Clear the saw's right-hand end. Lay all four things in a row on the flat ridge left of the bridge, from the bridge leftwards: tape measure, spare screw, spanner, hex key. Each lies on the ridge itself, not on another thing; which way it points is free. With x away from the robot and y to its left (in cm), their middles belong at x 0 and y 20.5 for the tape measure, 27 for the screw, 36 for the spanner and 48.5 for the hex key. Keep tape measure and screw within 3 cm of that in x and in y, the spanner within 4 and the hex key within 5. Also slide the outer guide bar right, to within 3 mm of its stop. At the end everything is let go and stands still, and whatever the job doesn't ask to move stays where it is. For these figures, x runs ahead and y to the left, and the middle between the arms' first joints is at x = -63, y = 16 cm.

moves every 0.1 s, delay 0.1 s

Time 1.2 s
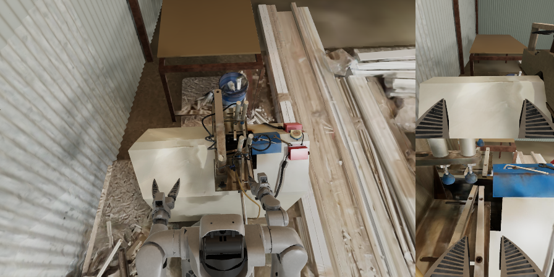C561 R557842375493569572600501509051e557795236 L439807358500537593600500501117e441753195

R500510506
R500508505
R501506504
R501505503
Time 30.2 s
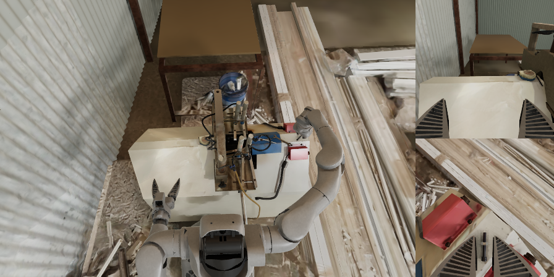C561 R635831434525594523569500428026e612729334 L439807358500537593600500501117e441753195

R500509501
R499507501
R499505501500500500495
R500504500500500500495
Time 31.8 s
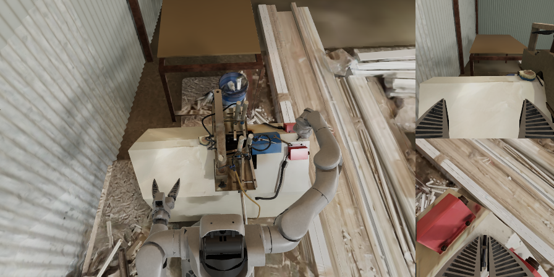C561 R636835435525594523569499428010e611733335 L439807358500537593600500501117e441753195

R499501500500500501495
R499501499500500500495
R499499499500500500507
R499497499
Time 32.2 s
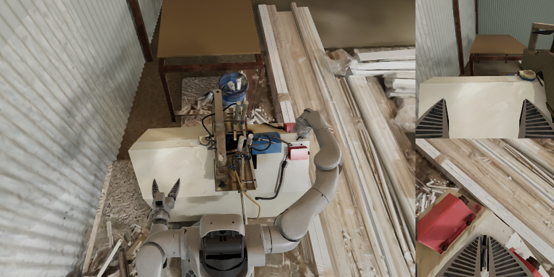C561 R635835435525594524569500428009e611733334 L439807358500537593600500501117e441753195

R499493499
R500489499
R501491501
R501495501
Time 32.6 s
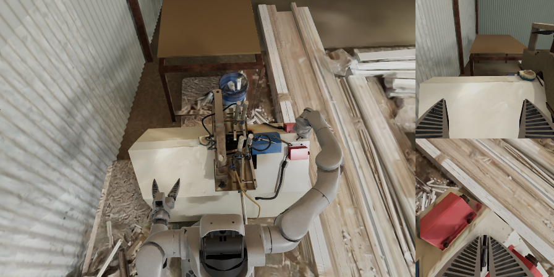C561 R635833434525594523569500428009e612732334 L439807358500537593600500501117e441753195

R501497501
R501497501
R501497501
R501497501
R501498500
hold
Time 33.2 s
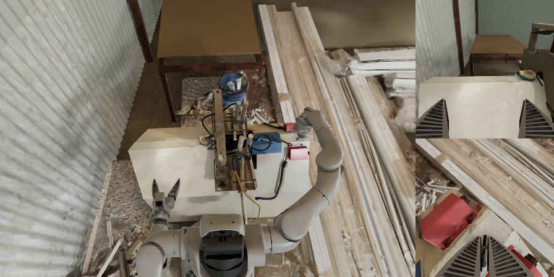C561 R635832434525594523569500428009e612731334 L439807358500537593600500501117e441753195

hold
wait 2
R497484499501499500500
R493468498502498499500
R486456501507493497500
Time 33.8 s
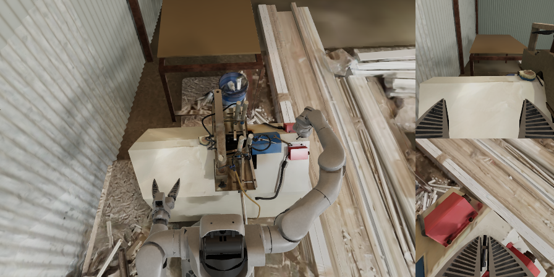C561 R633828433524594524570500429009e614729331 L439807358500537593600500501117e441753195

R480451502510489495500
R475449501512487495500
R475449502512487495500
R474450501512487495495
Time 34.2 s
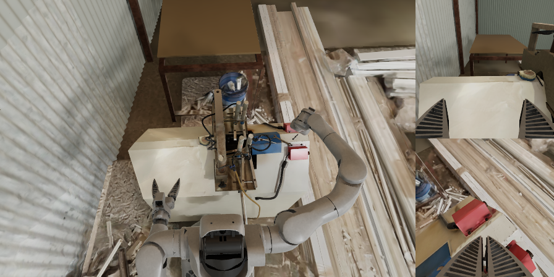C561 R624810433525588540581504441005e623723320 L439807358500537593600500501117e441753195

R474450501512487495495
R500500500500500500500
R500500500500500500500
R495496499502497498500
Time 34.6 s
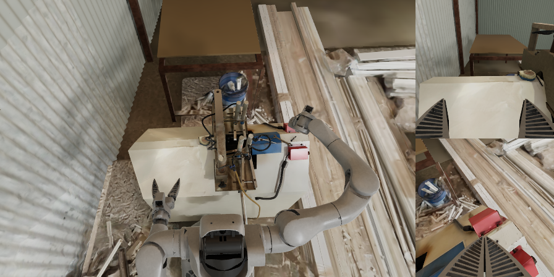C561 R618799433523584549586506450000e627722312 L439807358500537593600500501117e441753195

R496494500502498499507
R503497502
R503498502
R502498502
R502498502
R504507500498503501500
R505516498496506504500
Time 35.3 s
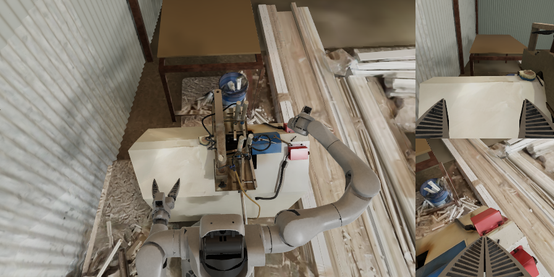C561 R617798433523583551587506451000e627722312 L439807358500537593600500501117e441753195

R504530493492509507514
R505538491490511508510
R505540492490512507521e488495524
R505540492490512507515e486497525
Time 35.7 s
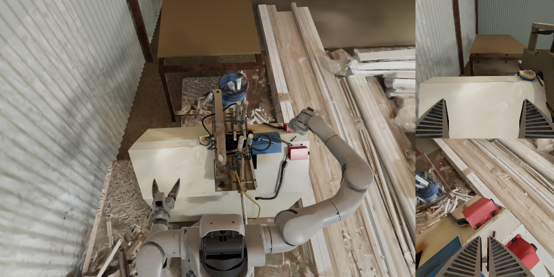C561 R619810430521590538579507439012e624722317 L439807358500537593600500501117e441753195

R502519499495507504509
R501521498496504503500
R499526496495504504500
R499526496495504504500
